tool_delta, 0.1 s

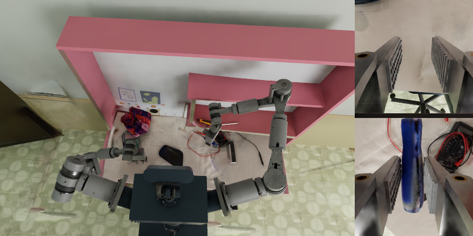R 203 1209 483, 7 99 9, 56 -12 82, 21. L -230 1353 397, 0 100 1, 100 0 2, 29. Camera 1438, 0 89 47, 100 0 0

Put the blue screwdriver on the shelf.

R509557479484504480490 L500500500500500500501
